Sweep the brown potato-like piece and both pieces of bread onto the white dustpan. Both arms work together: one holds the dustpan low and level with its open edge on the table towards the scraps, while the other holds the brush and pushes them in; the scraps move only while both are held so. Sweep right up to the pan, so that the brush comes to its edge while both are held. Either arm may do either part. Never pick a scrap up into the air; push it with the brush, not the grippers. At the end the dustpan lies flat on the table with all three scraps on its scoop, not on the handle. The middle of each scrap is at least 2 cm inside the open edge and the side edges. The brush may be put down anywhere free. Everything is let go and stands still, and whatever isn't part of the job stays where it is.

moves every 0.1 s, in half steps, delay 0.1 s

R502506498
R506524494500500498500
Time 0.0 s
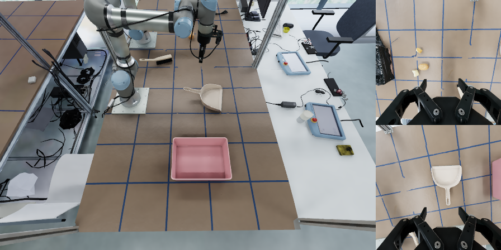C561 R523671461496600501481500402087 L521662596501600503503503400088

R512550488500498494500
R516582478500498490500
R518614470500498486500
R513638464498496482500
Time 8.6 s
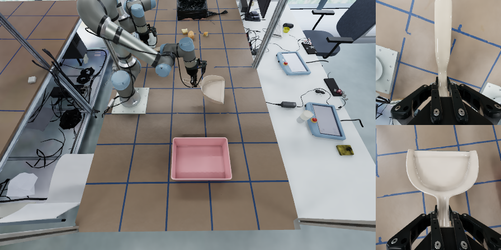C561 R516715448520598497486500401030 L422715537500600500534500406025

R502492500 L500494500
R502496500
hold
hold
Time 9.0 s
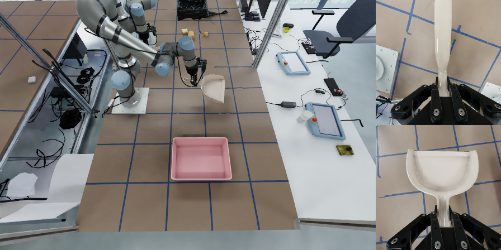C561 R516713448520598497486500401030 L422714537500600500534500406025

hold
hold
hold
hold
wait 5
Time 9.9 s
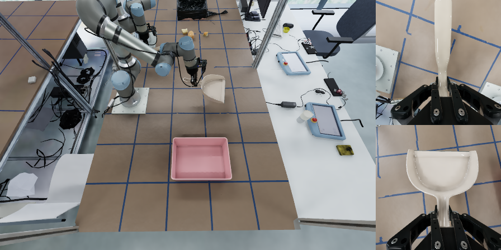C561 R516713448520598497486500401030 L422714537500600500534500406025

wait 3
L508500500500496500490
L528498500500486500490
L560496503500470500490
L600492506500450500490
L642490518500428500490
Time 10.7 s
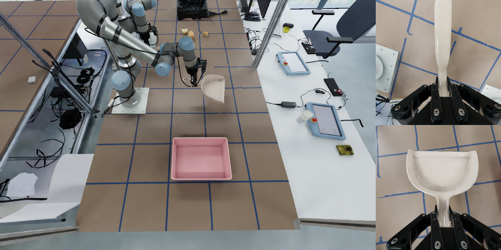C561 R516713448520598497486500401030 L426714538500600501541500409025

L683488533500406500490
L719486555500388500490
L751486582500370500490
L701490573500396500490
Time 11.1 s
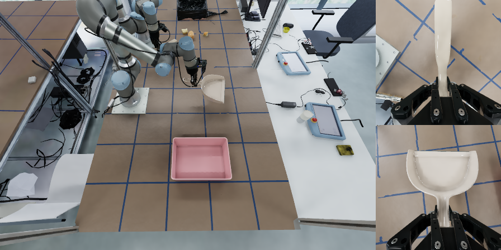C561 R516713448520598497486500401030 L448713542500600501573501432025

L718492601500386500490
L732492634500374500490
L686494615500398500490
L706494657500382500490
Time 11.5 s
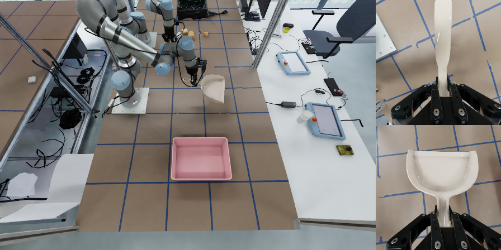C561 R516713448520598497486500401030 L471712552499600501595501468025

L717498699500370500490
L673498667500394500490
L683500713500378500490
L631500664500410500490
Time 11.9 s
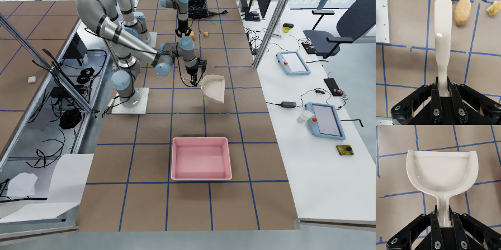C561 R516713448520598497486500401030 L498711574499600500597501522025

L641502712500392500490
L642504760500376500490
L613504720500398500490
L608506762502384500490
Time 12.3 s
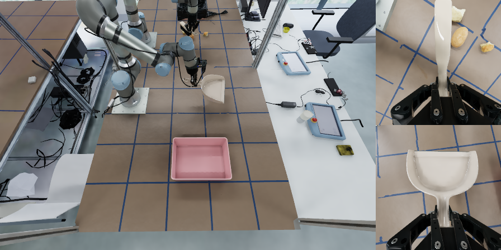C561 R516713448520598497486500401030 L515712600499600500577501563025

L573506697500416500490
L568508737502402500490
L556510769500392500490
L539508723500412500490
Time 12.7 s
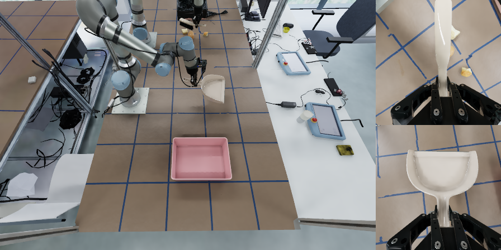C561 R516713448520598497486500401030 L525713627499600500546500589025

L528510746500404500490
L512512752500404500490
L498512756500402500490
L493510700500424500490
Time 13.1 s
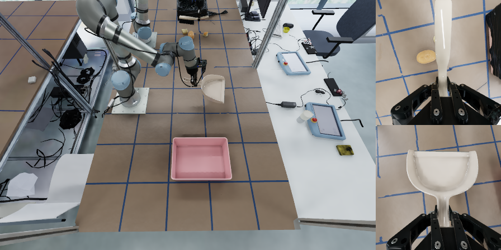C561 R516713448520598497486500401030 L528714653499600500513500599025

L485510682500432500490
L482508650500444500490
L484506618500456500490
L487504582500470500490
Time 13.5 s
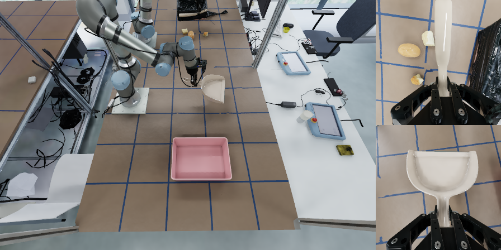C561 R516713448520598497486500401030 L526715678499600500480500598025

L491502550500482500490
L494500526500490500490
L498500512
L500500506
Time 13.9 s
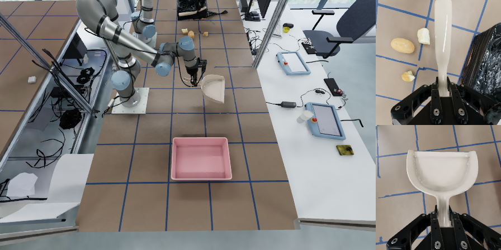C561 R516713448520598497486500401030 L525715684499600499472500596025

hold
hold
hold
hold
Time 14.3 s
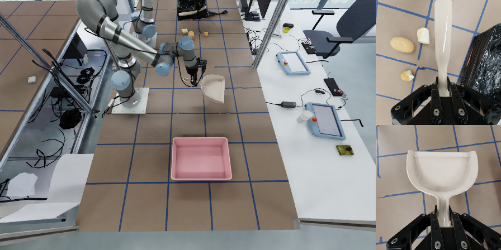C561 R516713448520598497486500401030 L525715685499600499472500596025

R504498506500496500490
R514496522500486500490
R533494550498470502490
R551494585498450504490
R568494623496428506490
R580496663496410506490
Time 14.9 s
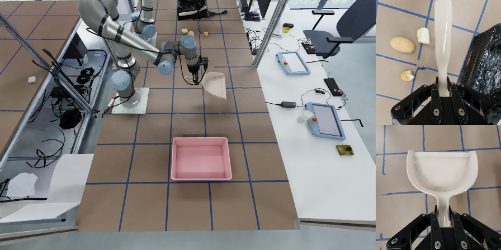C561 R519712453520598499497499400030 L525715685499600499472500596025

R587498701496392506490
R586502739496378506490
R565504693496404506490
R555510719496396506490
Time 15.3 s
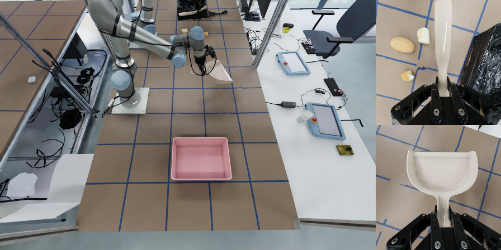C561 R530712475517598505538498407030 L525715684499600499472500596025

R542516743496390506490
R530522780498376504490
R518520730498400504490
R502526746500394504490
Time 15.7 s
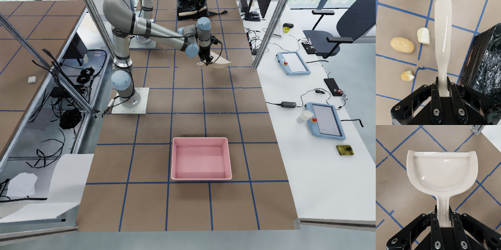C561 R536713503512599510575498433030 L525715684499600499472500596025

R484532756500392504490
R481528704500414502490
R465532719500410502490
R451536721500408502490
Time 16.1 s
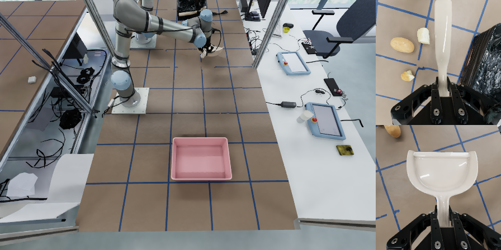C561 R536716531505599513595499470030 L525715684499600499472500596025

R439538727500408502490
R433540715502412502490
R435536685502424502490
R446530639502442502490
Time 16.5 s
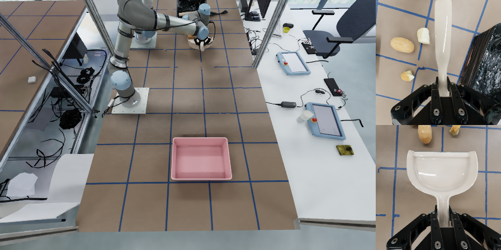C561 R529720560499599515599499511030 L525715684499600499472500596025

R461522591500462502490
R475514552500478500490
R486510526500488500490
R492506512
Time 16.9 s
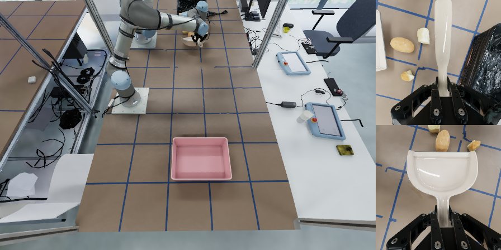C561 R524722570497599515596499526030 L525715684499600499472500596025

R496506506
R498504504
R498504502
hold
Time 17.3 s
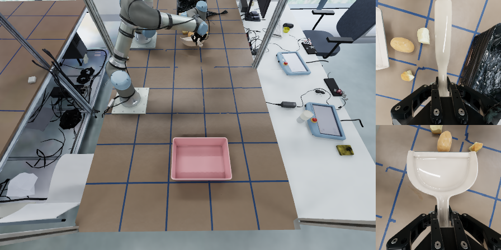C561 R524723571496599515596499528030 L525715684499600499472500596025

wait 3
R500506498 L500512500
R500512498 L500524500
R500520498 L498536498
R500522498 L498544498
R500526498 L498550496
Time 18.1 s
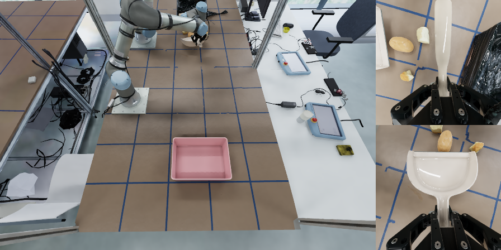C561 R524724571496599515596499528030 L525718684499600500472500596025

R500526498 L498552496
R500528498 L498552496
R500526498 L498552496
R500526498 L498552496
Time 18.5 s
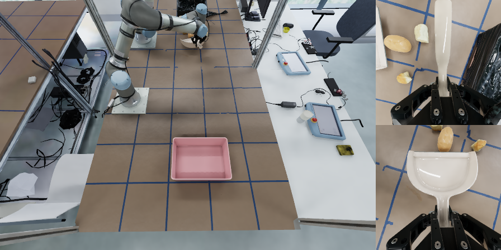C561 R524727571496599515596499528030 L525723684499600500472500596025

R500526496 L498552496
R500526496 L500552496
R500526496 L500552494
R500528496 L502548486
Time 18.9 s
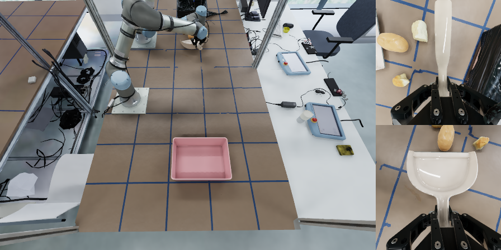C561 R524730571496599515596499528030 L525728684499600500472500596025

R498530498 L504546478
R498530498500502502490 L506542472
R500526498 L506536474
R500518498 L508526468
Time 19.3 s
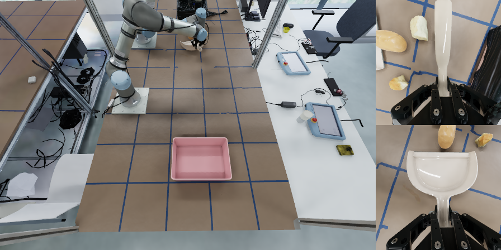C561 R523733571496599515596499528030 L526733682499600500472500596025

R500512498 L509518462
R500506498 L509512456
R500504498 L511508454
L511506452
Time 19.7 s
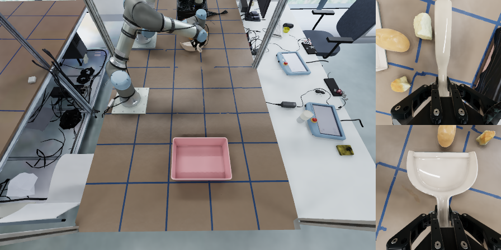C561 R523735571496599515596500527030 L527735678499600500472500596025

L511504452
L511504452
L511502452
L511502452
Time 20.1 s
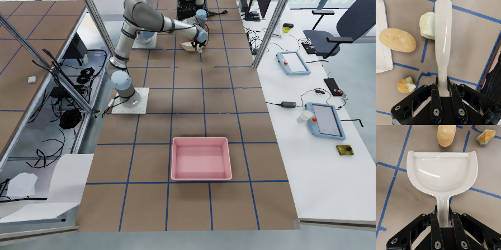C561 R523735571496599515596500527030 L528736673499600499472500596025

L513500452
L513500452
L513500454
L513500452
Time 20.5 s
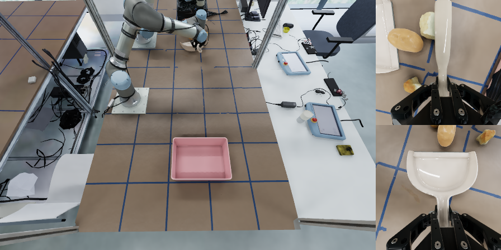C561 R523735571496599515596500527030 L530736667499600499472500596025

L511500452
L511500450
L511502452
L511502452
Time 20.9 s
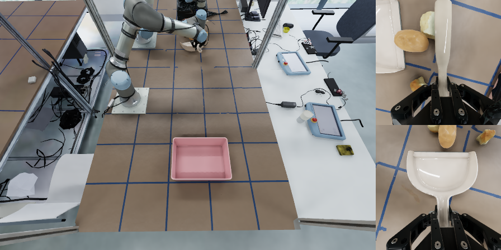C561 R523735571496599515596500527030 L531736661499600499472500596025

L511502452
L513502452
L513502454
L513502452
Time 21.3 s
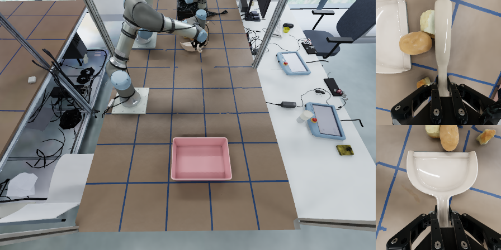C561 R523735571496599515596500527030 L533736656499600499472500596025

L513502452
L511504452
L511504454
L511502452
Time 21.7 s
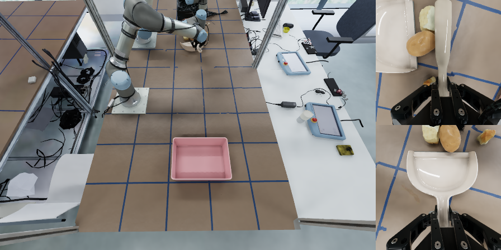C561 R523735571496599515596500527030 L534736651500600500472500596025

L511502452
L511500452
L511500452
L511500452
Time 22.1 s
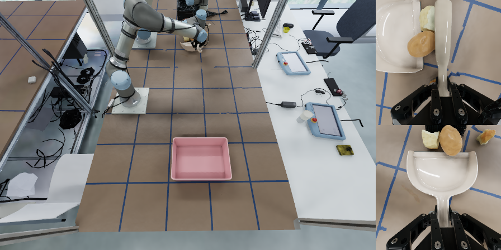C561 R523735571496599515596500527030 L536735645500600500472500596025

L511498452
L511498452
L511496454
L509498464
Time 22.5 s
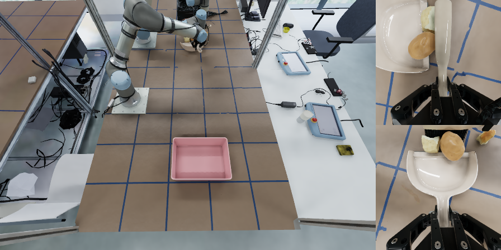C561 R523735571496599515596500527030 L537735640500600500472500596025

L507498466
L508500468
L508500468
L508500470
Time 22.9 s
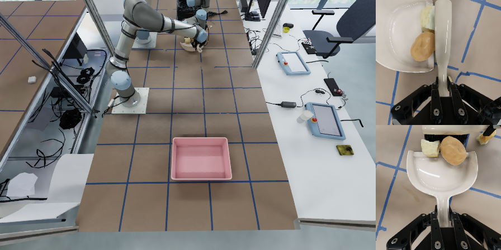C561 R523735571496599515596500527030 L539734636500600500472500596025

L508500470
L506500472
L506502476
L504502478
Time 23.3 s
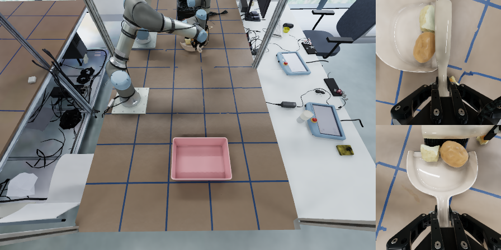C561 R523735571496599515596500527030 L540734632500600500472500596025

L504502480
L504502482
L504504482
L502504484
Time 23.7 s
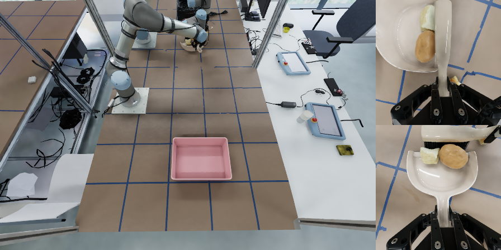C561 R523735571496599515596500527030 L540733630500600500472500596025

L502504484
L502504486
L502504488
L502504488
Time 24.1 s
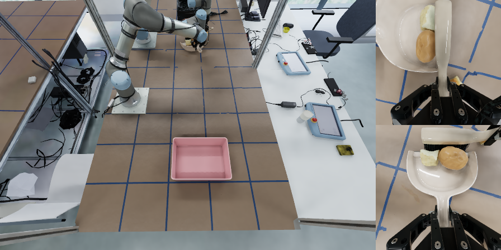C561 R523735571496599515596500527030 L541733628500600500472500596025

L502502490
L502502490
L502502490
L500504490
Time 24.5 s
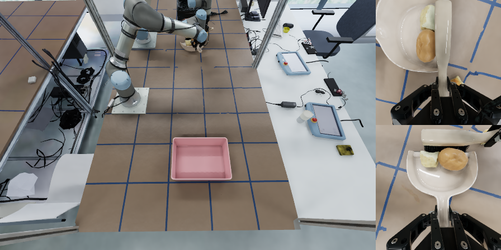C561 R523735571496599515596500527030 L541733627500600500472500596025

L500504490
L500504490
L502504490
L502504490
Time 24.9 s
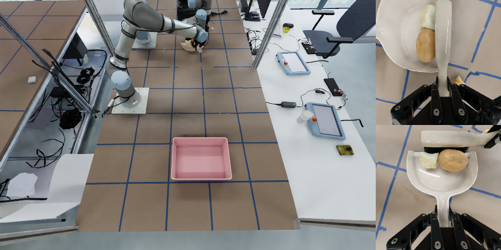C561 R523735571496599515596500527030 L541733626500600500472500596025

L502504490
L500504492
L500504494
L500504496
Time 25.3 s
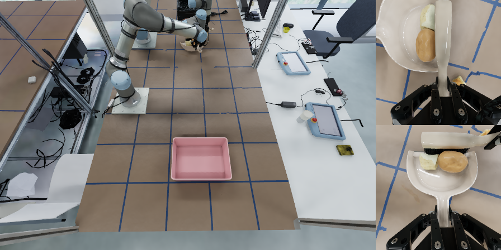C561 R523735571496599515596500527030 L542733626500600500472500596025

L498504496
L498504498
L498502498
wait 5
R506500502 L498500512
R510500504 L494500524
R516500506 L491500534
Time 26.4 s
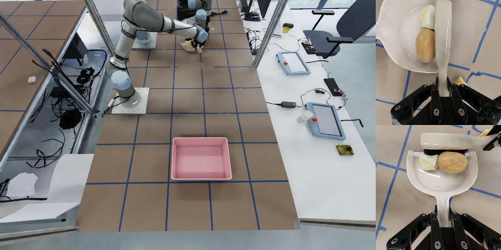C561 R524735571496599515596500527030 L541734625499600500472500596025

R520502506 L489500542
R520506506 L489498544
R522506506 L491496546
R522506508 L491496548
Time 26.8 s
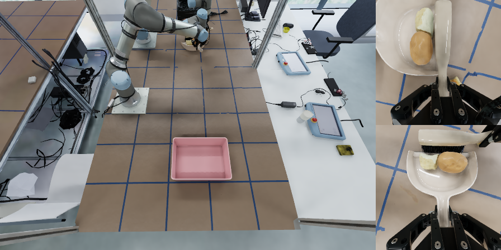C561 R526735572496599515596500527030 L540734630499600499472500596025

R522506508 L493496550
R522506508 L493498550
R522506506 L495498548
R522506506 L503498546
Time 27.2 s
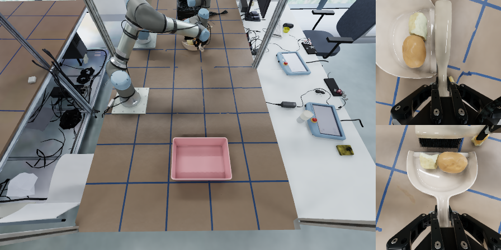C561 R528735573496599515596500527030 L539734635499600499472500596025

R522506506 L511498546
R522504508 L517498546
R522504508 L523498546
R522504508 L523500542
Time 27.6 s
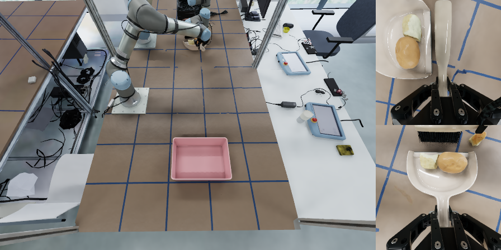C561 R531735574496599515596500527030 L540734641499600500472500596025

R522506506 L525500542
R522506506 L525500542
R522506506 L527500542
R522506508 L527500544
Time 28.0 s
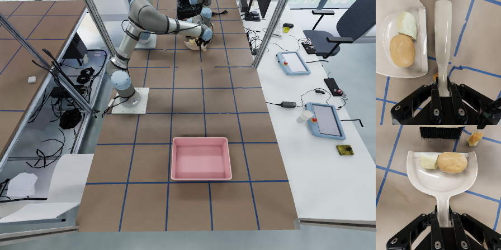C561 R533735575496599515596500527030 L543734645499600500472500596025

R522506508 L527500542
R522506508 L527500542
R522506506 L527500542
R522506506 L527500542
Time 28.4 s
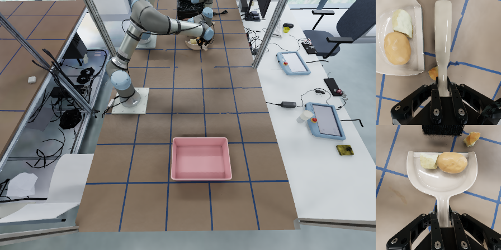C561 R536735576496599515596500527030 L546734651499600500472500596025

R522506506 L527500542
R522506506 L525500542
R522506508 L525500542
R522506508 L525500542
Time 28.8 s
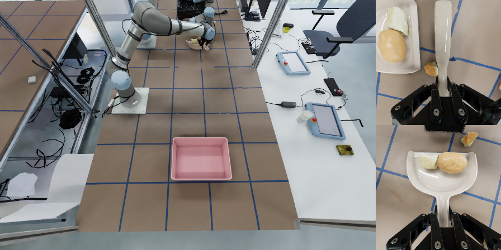C561 R539735577496599515596500527030 L550734656499600500472500596025

R522506508 L527502542
R522506508 L527502544
R522506506 L527502542
R522506506 L527500542
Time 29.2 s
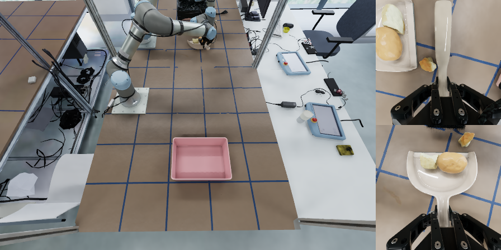C561 R541735578496599515596500527030 L553734661499600500472500596025

R522506506 L527500542
R522506508 L527500542
R522506508 L527500544
R522506508 L527500542500500502490
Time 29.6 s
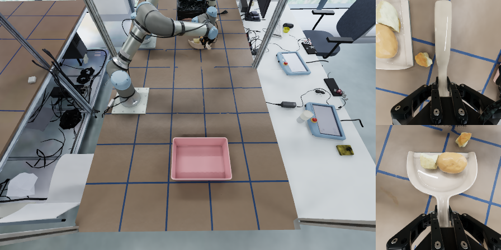C561 R544735579496599515596500527030 L556734665499600500472500596025

R522506506 L527500542
R522506506 L527500542
R522506506 L527500544
R522506508 L527500544
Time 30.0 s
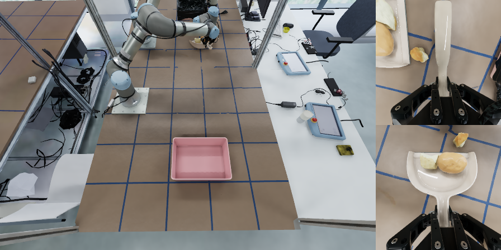C561 R546735580496599515596500527030 L559734670498600500472500596025

R522506508 L525502542
R526506508 L528504528
R530506510 L534508515
R532506510 L536510503
